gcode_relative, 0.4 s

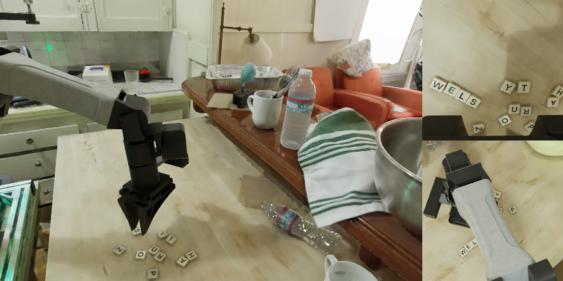R 334 -160 53, 6 -7 -100, 56 -82 9, 28. Camera 282 -590 482, 40 79 -46, 90 -44 4

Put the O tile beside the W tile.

G91 G1 X-5.1 Y-14.7 Z-7.1 A2.3 B0.9 C-16.9 S27.9
